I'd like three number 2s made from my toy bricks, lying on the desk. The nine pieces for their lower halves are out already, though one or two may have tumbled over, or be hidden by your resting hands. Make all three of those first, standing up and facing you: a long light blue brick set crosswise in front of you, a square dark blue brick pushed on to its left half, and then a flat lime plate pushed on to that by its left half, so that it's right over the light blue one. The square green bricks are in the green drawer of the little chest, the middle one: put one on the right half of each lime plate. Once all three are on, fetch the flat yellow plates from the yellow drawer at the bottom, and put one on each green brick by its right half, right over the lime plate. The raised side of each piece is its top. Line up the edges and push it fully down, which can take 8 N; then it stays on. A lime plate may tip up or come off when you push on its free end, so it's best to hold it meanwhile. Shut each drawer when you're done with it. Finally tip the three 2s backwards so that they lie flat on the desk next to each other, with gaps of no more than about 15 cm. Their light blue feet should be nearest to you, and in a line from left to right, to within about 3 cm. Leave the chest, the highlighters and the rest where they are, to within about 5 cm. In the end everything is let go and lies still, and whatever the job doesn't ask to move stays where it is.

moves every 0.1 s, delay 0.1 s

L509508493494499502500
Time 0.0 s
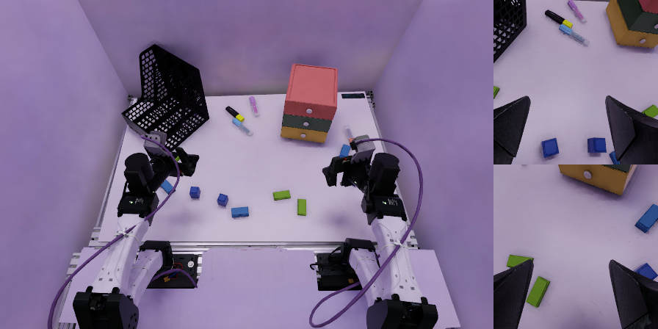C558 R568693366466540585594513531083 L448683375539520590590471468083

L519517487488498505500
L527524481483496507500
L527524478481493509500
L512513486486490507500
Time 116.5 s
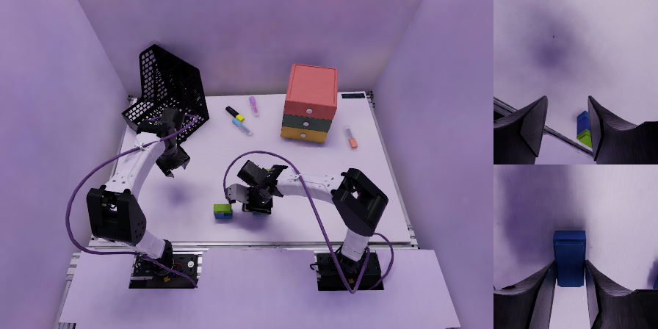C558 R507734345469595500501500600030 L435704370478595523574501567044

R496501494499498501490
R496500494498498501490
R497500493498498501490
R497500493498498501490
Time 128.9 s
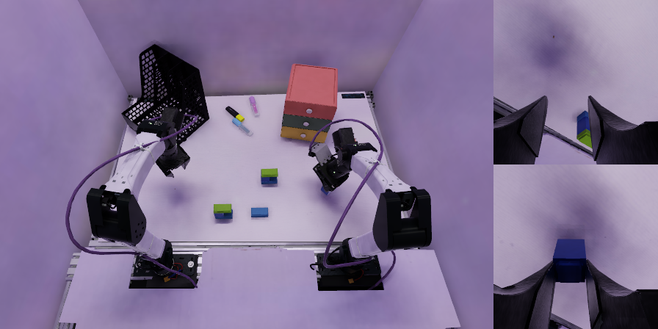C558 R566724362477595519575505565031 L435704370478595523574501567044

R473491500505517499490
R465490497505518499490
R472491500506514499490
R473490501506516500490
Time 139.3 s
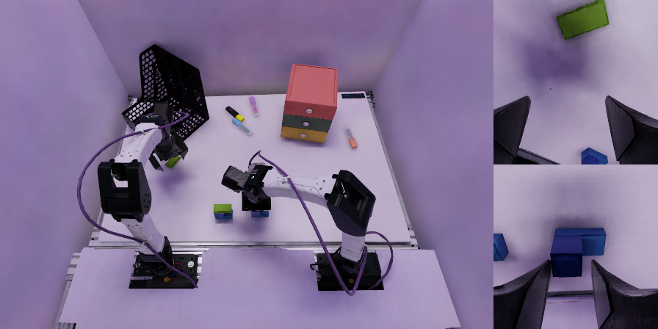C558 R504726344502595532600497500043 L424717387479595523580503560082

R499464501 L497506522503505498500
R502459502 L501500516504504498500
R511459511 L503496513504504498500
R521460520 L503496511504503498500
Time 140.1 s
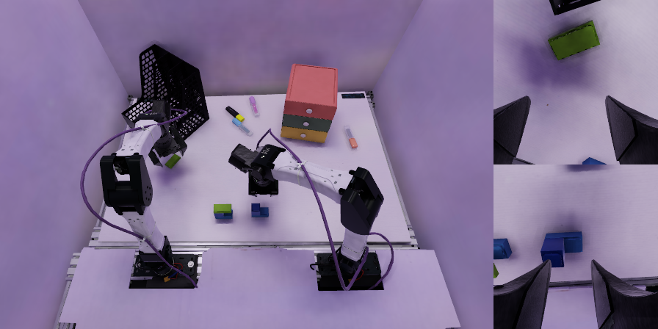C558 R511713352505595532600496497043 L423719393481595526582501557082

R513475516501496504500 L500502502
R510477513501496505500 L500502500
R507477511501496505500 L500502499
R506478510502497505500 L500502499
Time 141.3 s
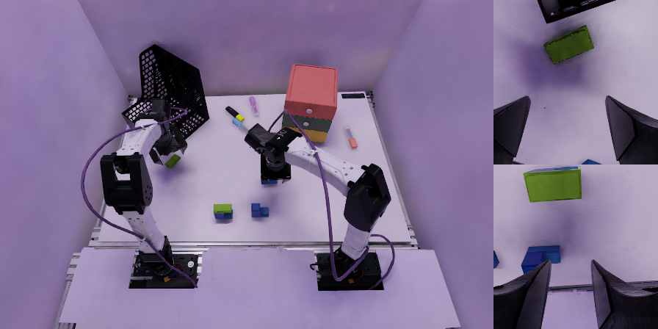C558 R520708362505595530600495498043 L423719394482594527583500556082

R496482501503498505500
R495483501503498505500
R495483501502498505500
R495484501502498505500
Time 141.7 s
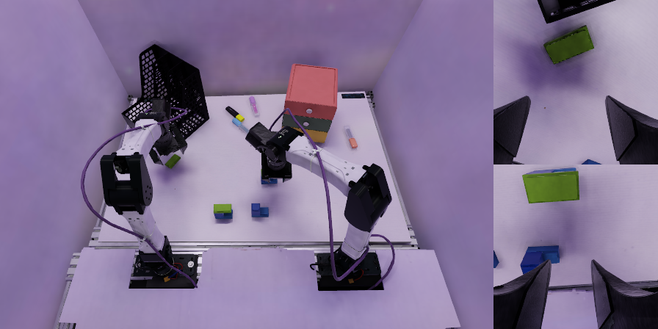C558 R521707362505595530600495499043 L423719394482594527583500556082

R496486500502498505500
R498490499502499504500
R499495500
hold
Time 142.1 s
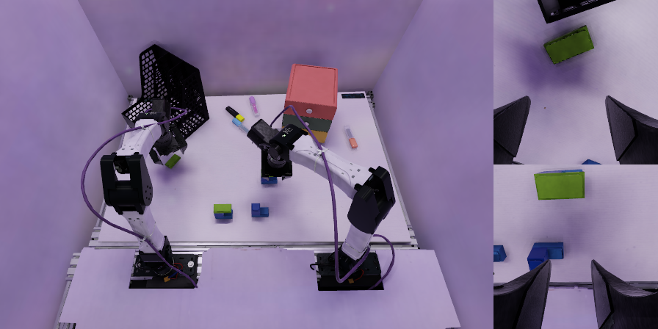C558 R520703362500595533600500500043 L423719394482594527583500556082

R500505501
R500505501
R500505501
R499505501
R499505501
R500505501
R500505500
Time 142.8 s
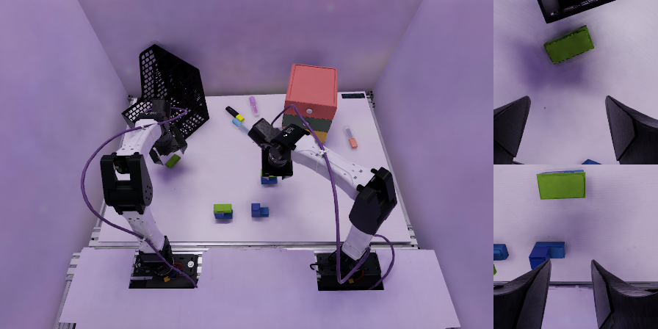C558 R520702362499594533600501500043 L423719394482594527583500556082

R500505500
R501505499
R501505499
R501504499
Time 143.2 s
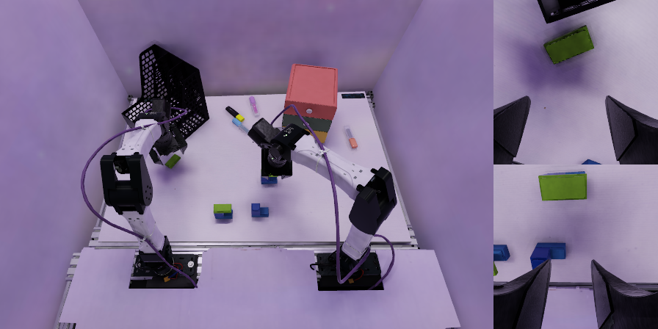C558 R519702362499594533600501500043 L423719394482594527583500556082

R501503499
hold
hold
hold
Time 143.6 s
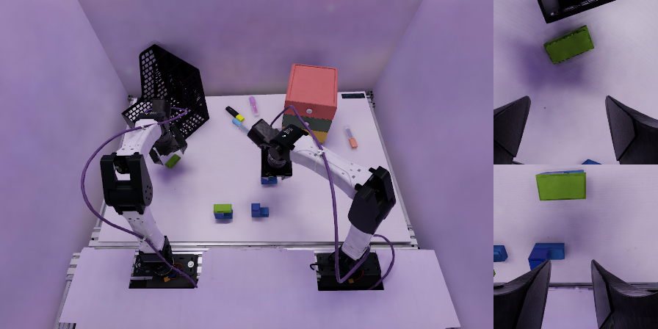C558 R519704362500595532600500500043 L423719394482594527583500556082

hold
R511493500 L499500503502494502500
R520487501 L498501506504488504500
R533480501 L496501509505483505500
R541472499 L496502512506481506500
R536470495 L497502512506483505500
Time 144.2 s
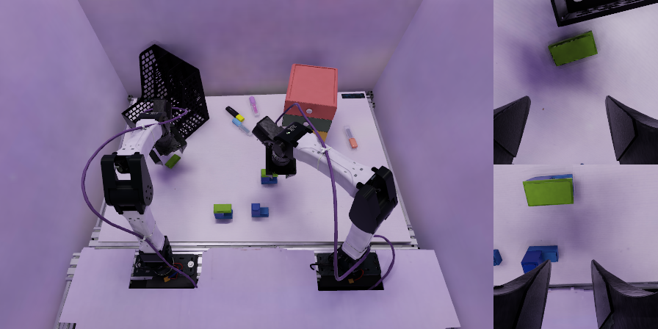C558 R525703364502595532600499498043 L422720395476593527577502563082

R535469493501496501500 L496500514508482506500
R533473492500496500500 L495498515509482506500
R529478493499496500500 L495496515509484506500
R527478494499497501500 L496499515508487505500
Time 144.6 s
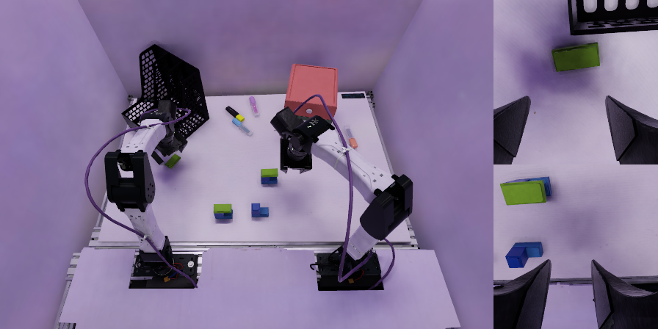C558 R535696365502595533600499497043 L421721396467591525567504575082

R521478494500496501500 L496500513507489504500
R517478494501496502500 L497501511507491504500
R514478495502496502500 L498501510506492503500
R508479496503497503500 L499500510506495503500
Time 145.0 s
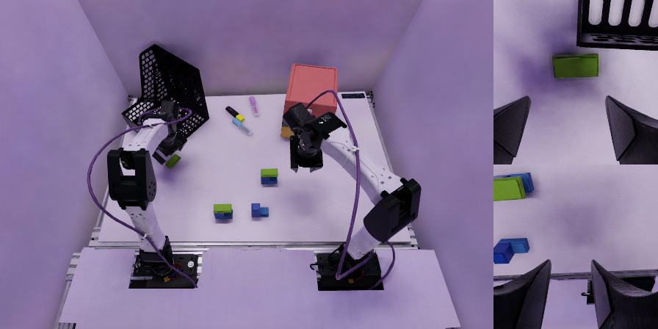C558 R542694364503595530600497498043 L420722398462589524559504581082

R507479497503497503500 L499500508505496502500
R506479498503497503500 L499500507504498502500
R507479499503498503500 L500500505503499501500
R507478499504498503500 L500500504
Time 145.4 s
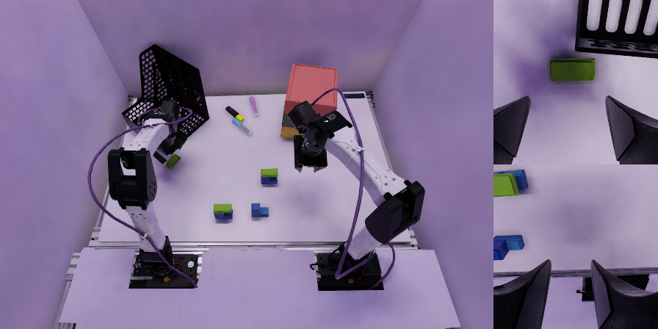C558 R545693364503596529600497499043 L420722399460588525556502583082

R507478498504498504500 L500500504
R505479498504498504500 L500500503
R503480498504498504500
R500482499504498503500
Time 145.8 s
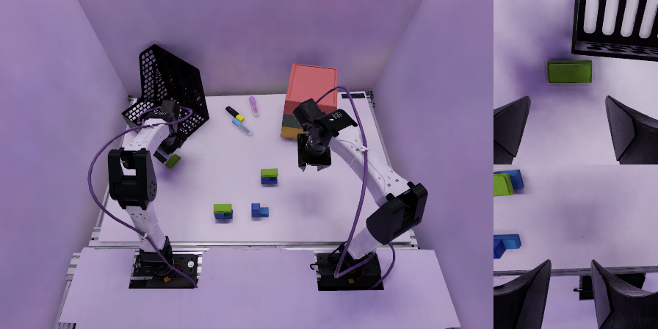C558 R547691364503596529600497499043 L420722400459587527556501583082

R499483499504498503500
R499483499504498503500 L500502498
R498484499504498503500 L500502498
R499486499504499503500 L500502498
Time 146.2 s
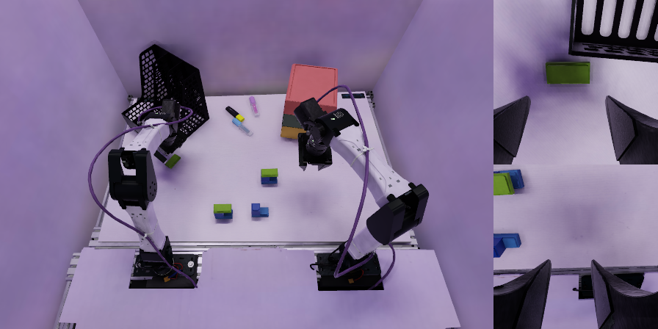C558 R548690364502596529600498499043 L420722400459587527556500583082

R500490498502499502500 L500502498
R500496499 L500502498
L500501498
R500503501
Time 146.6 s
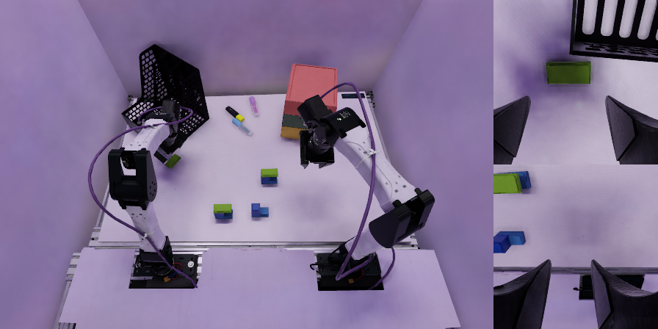C558 R547686363499594533600501501043 L420722400459587527556501583082

R500504501
R500503501
R500503501
R500503501
R500503501
R499503501
R499503501
R499502501
R500501500
hold
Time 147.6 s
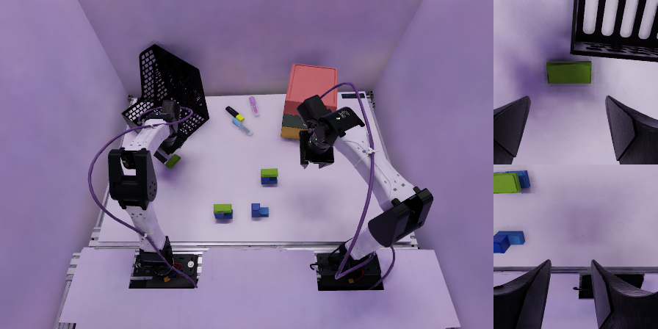C558 R547687363500595532600500500043 L420722400459587527556501583082

hold
L497510501
L495518502
L495518503
L495520506
L495518508
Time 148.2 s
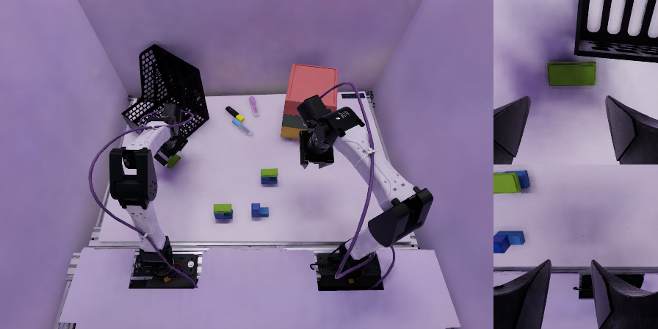C558 R547687363500595532600500500043 L420726399459588526556502583082

L495515508
L494514507
L494512507
L494512506
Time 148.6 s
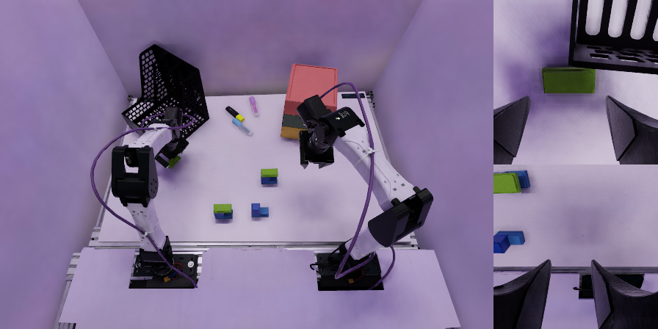C558 R547687363500595532600500500043 L420730400459587526556501583082

L494509505
L494509504
L494509505
L494511504
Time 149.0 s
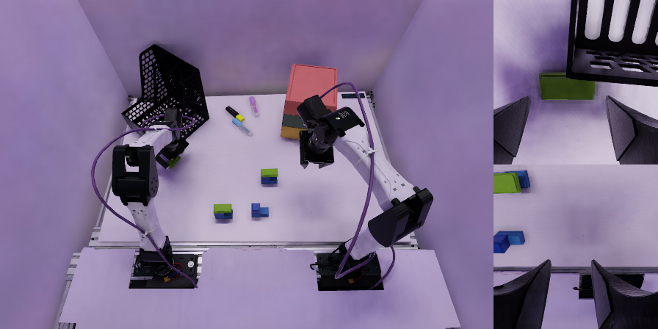C558 R547687363500595532600500500043 L419733401459587527555501583082

L495511504
L495509503
L496505504
L496503503
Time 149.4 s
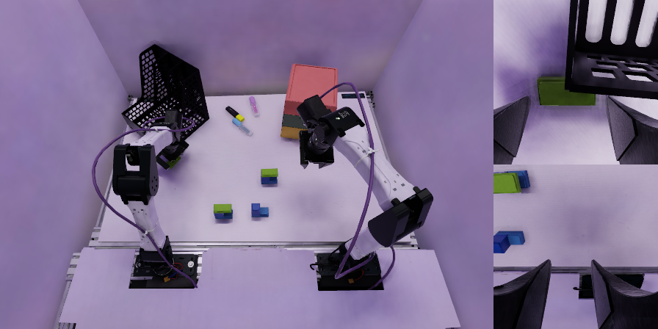C558 R547687363500595532600500500043 L419735401459587526555501583082

L496502503
L496503502
L496503502
L496502502
L498502501
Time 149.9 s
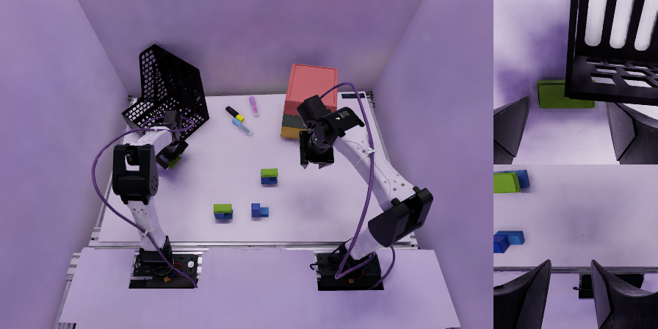C558 R547687363500595531600500500043 L418735401459587527556501583082

hold
L502501501
L502501500
L502501500
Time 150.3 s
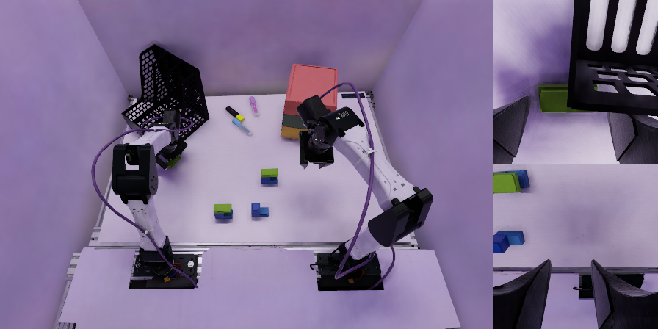C558 R547687363500595531600500500043 L417735402458587527556501583082

L502500500
hold
hold
hold
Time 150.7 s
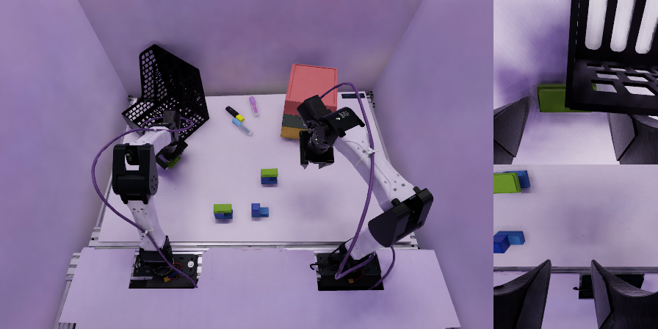C558 R547687363500595532600500500043 L417736402459587527556501583082

L501500500500499500466
L501500500500499500466
L501500500500499500474
L500499500500499500488
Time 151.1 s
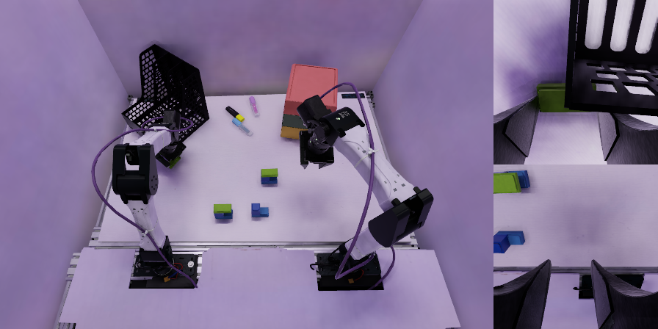C558 R547687363500595532600500500043 L417736402459587527556501583061

L500499500500499500488
L500500500500499500488
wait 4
L504485498500501500490
L508471496500502500490
L519466489500506500490
L530462485502510500490
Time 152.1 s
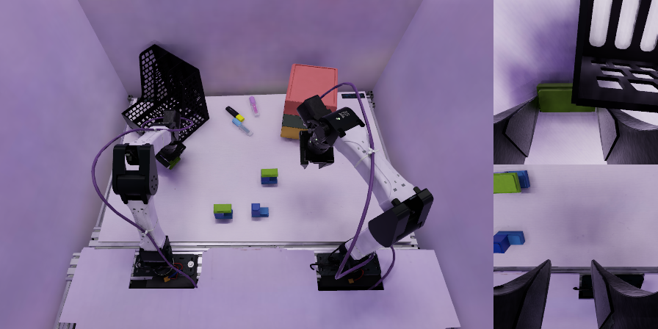C558 R547687363500595532600500500043 L418735400459588524556503583061

L538460481504513500490
L529465485505511500490
L527474480504510500490
L527482477502511500490
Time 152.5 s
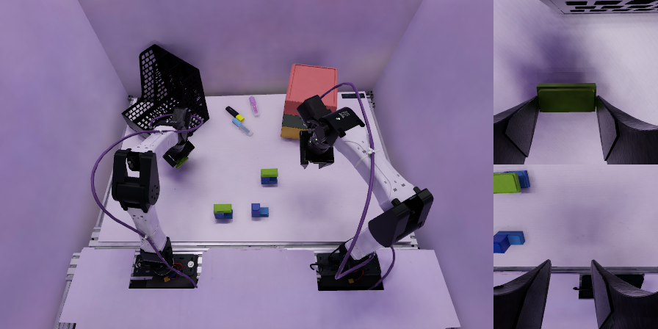C558 R547687363500595532600500500043 L428727397462587530564501577061

L533485472501512500490
L529483479502511499490
L531480481504511499490
L530480479504511499490
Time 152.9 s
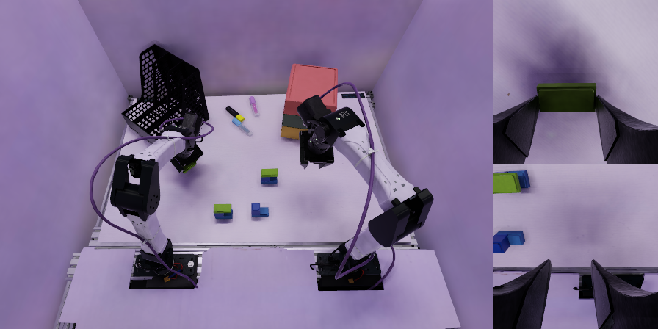C558 R547687363500595532600500500043 L438725390466588533572502569061

L535482473503512499490
L529483478503510499490
L529483478503510499490
L527484478503509499490
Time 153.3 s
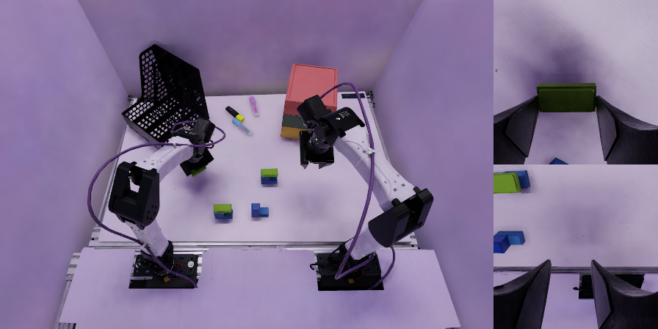C558 R547687363500595532600500500043 L448723384470588538580501560061

L532484473503511499490
L527485477503510499490
L527484478503510499490
L526484478503509499490
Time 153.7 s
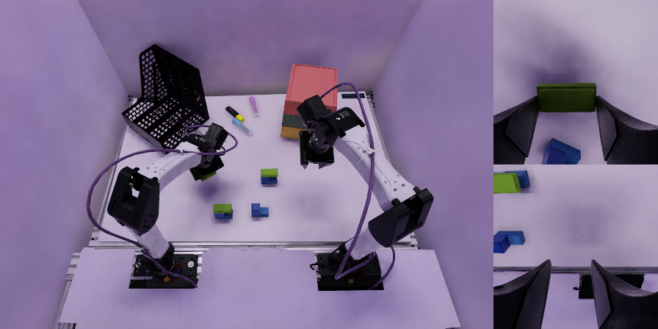C558 R547687363500595532600500500043 L458721378476588541586500551061

L530484474503510500490
L525485478503509499490
L525483479504509499490
L525481481505509499490
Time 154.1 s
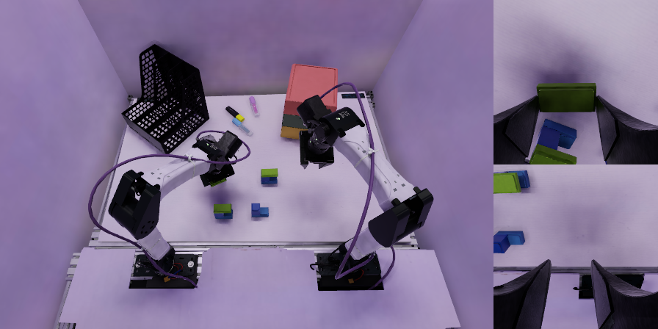C558 R547687363500595532600500500043 L468720370481588542591500541061

L531480478505510499490
L527480483505509499490
L527477485506508498490
L528475488506508498490
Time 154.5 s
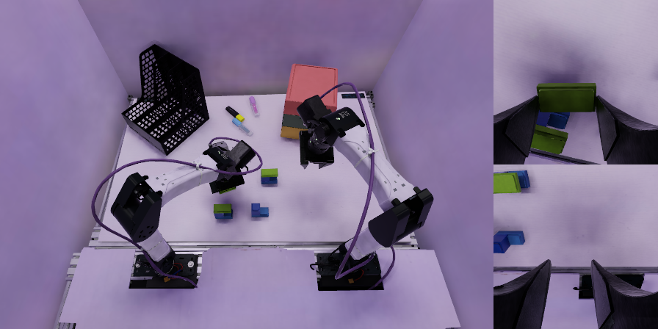C558 R547687363500595532600500500043 L477719363485589543595501531061

L533475484506510498490
L529478487506509498490
L528482486505509499490
L527485486504509500490
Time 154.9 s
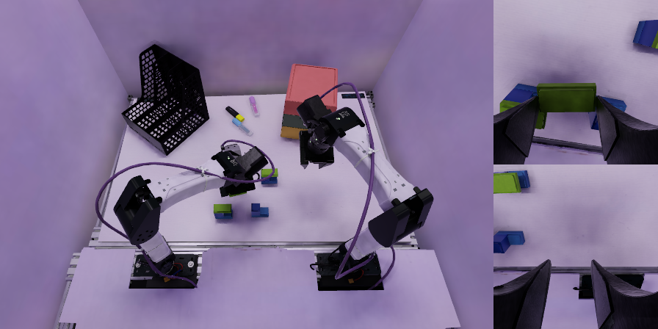C558 R547687363500595532600500500043 L488714357492588546598497521061

L533484483504510501490
L537485481505511500490
L533486483504510500490
L525488487504508500490
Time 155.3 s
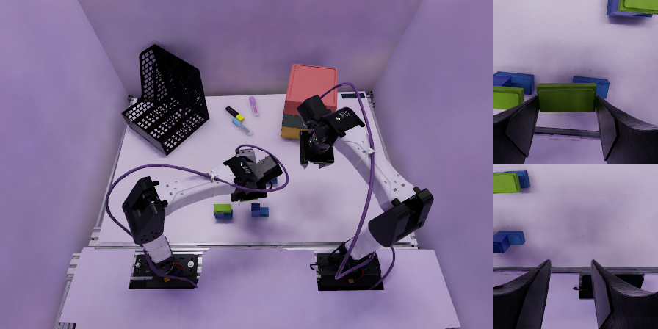C558 R547687363500595532600500500043 L498712350498588548599496511061

L516489494504505500490
L513494497504505500490
L510498498504505500490
L511499499505505500490
